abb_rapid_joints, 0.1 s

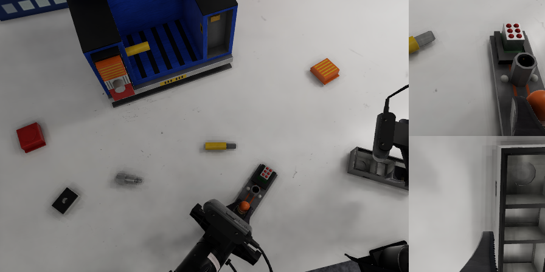R joints -15 75 -38 0 58 -73, 186 -343 73, 0 0 -100, 86 -52 0, 71. L joints -73 105 -23 -26 -49 7, 171 -31 37, 53 -68 -50, -79 -62 0, 20. Camera 91 66 683, 36 -9 -93, -24 -97 0
T_ROB_R: MoveAbsJ [-14.8,75.0,-38.4,-0.1,57.7,-72.6], vmax, fine, tool0;
T_ROB_R: g_MoveTo 70.9;
T_ROB_L: MoveAbsJ [-72.7,104.8,-23.0,-25.7,-48.7,7.0], vmax, fine, tool0;
T_ROB_L: g_MoveTo 20.1;

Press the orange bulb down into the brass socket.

T_ROB_R: g_MoveTo 71.5;
T_ROB_L: MoveAbsJ [-72.7,106.2,-22.9,-25.1,-49.7,6.3], vmax, fine, tool0;
T_ROB_L: g_MoveTo 7.3;
